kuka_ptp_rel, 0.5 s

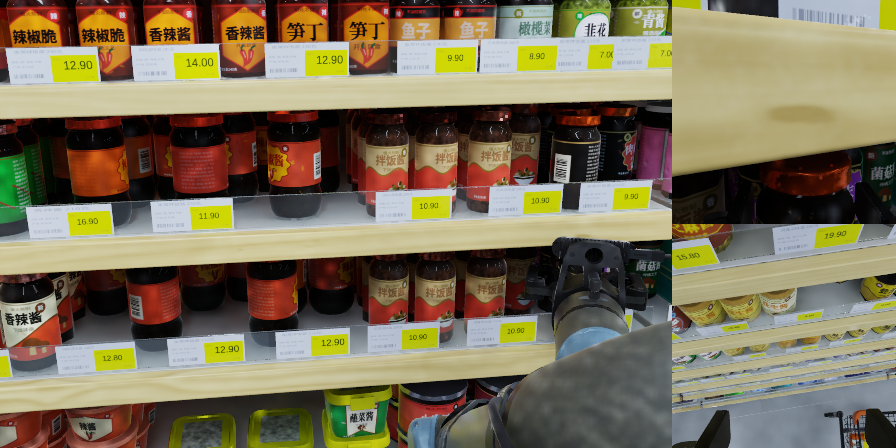R joints -73 -54 -112 -78 83 16, 371 -458 -123, 49 1 -87, -1 -100 -2, 88. L joints -86 -78 -138 36 71 0, 496 215 -90, 96 -27 2, -27 -96 0, 68. Camera -376 527 236, 96 2 -29, 2 -100 -1

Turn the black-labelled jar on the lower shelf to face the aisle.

L: PTP_REL {A1 -2.67, A2 -0.23, A3 0.56, A4 -0.07, A5 5.06, A6 0.05}
L: GRIP(45.7)
